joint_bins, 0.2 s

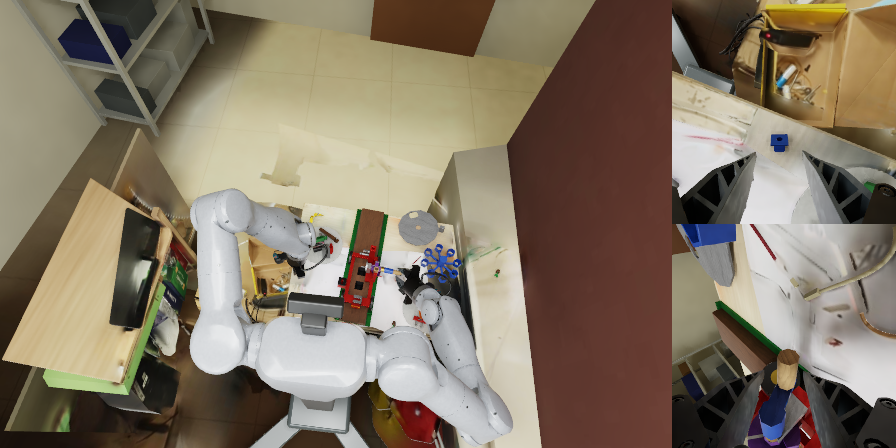R joints 60 40 -92 -109 153 7 -24, 374 -240 60, 66 44 -61, -70 7 -71, 30. L joints -21 -78 63 -101 73 -37 2, 354 118 64, -2 8 -100, 93 38 1, 36. Camera -155 -47 1355, 48 3 -88, 10 -99 2

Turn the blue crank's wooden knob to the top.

130 129 126 129 127 128 128 95 128 128 128 128 128 128 128 109
